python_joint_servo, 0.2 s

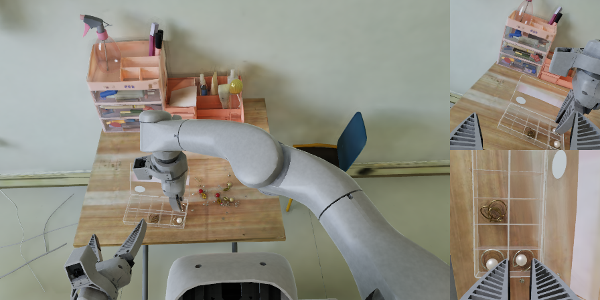R joints 45 24 -124 -43 68 -59 44, 505 134 44, 7 -1 -100, 99 -10 7, 26. L joints 125 -17 -8 -165 -17 25 -12, 345 257 172, 93 0 -35, 11 -94 31, 119. Camera -123 5 995, 66 -1 -75, -3 -100 -1
right.servo_j([0.791, 0.421, -2.157, -0.755, 1.188, -1.034, 0.773])
right.gripper.move(0.026)
left.servo_j([2.173, -0.289, -0.148, -2.878, -0.297, 0.430, -0.213])
left.gripper.move(0.119)

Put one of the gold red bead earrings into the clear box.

right.servo_j([0.844, 0.345, -2.113, -0.881, 1.243, -1.072, 0.698])
